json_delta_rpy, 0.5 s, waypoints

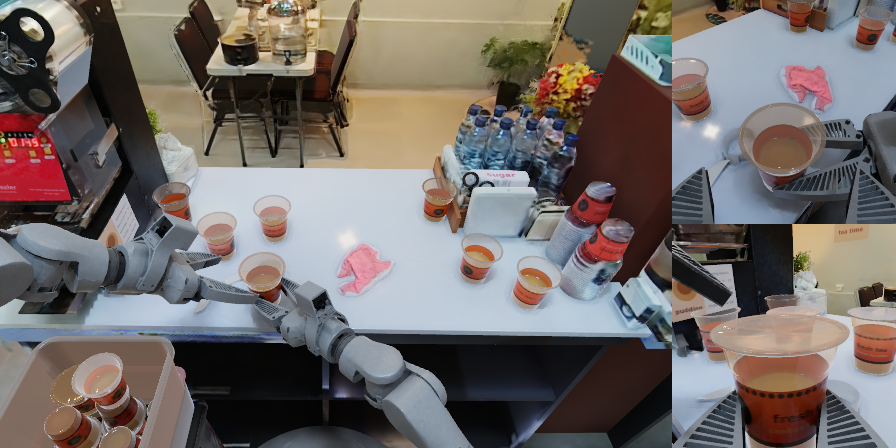R 516 127 69, 70 67 -25, 68 -73 -5, 65. L 478 176 154, 48 -54 -69, -74 -67 1, 119. Camera -41 -8 787, 73 -2 -68, -1 -100 2

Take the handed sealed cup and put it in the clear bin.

{"right": {"position": {"x": -5.4, "y": 11.0, "z": 2.8}, "rotation": {"roll": -0.2, "pitch": -0.4, "yaw": 1.3}, "grip": 0.51}, "left": {"position": {"x": 6.4, "y": -4.6, "z": 10.4}, "rotation": {"roll": 0.0, "pitch": -0.7, "yaw": -0.1}, "grip": 1.00}}
